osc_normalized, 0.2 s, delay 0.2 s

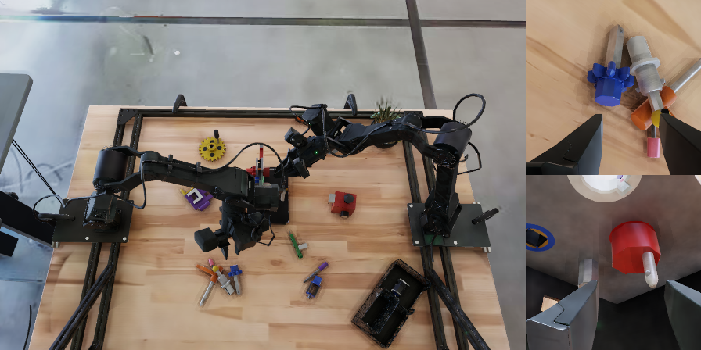R 128 -22 86, -37 82 -44, 73 -3 -68, 35. L -98 99 81, -59 6 -80, -41 83 37, 29. Camera -300 14 1030, 41 1 -91, 1 -100 0

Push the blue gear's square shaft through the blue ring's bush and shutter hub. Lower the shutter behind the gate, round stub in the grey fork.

[0.000, 0.000, 0.000, 0.000, 0.000, 0.000, 0.11, 0.000, -0.023, -0.023, -0.012, -0.021, -0.034, 0.28]
